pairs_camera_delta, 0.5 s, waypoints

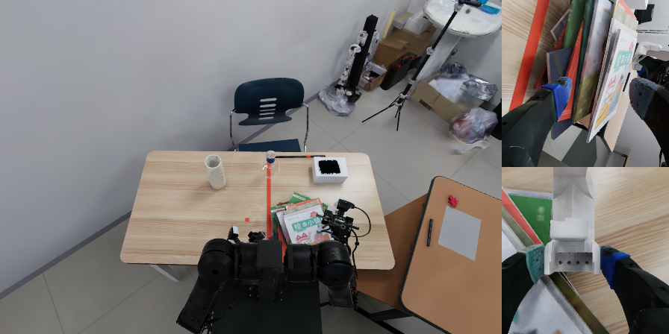R 361 212 1159, 22 -6 97, 94 29 -19, 44. L 43 285 1102, 67 -26 69, 40 -66 -64, 51. Camera 1218, -2 -53 -85

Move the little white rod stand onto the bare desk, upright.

R: position x=+68 y=-46 z=+52 rotation rx=-1.2 ry=+4.7 rz=+8.4 grip=-17 | L: position x=+0 y=+0 z=+0 grip=-1
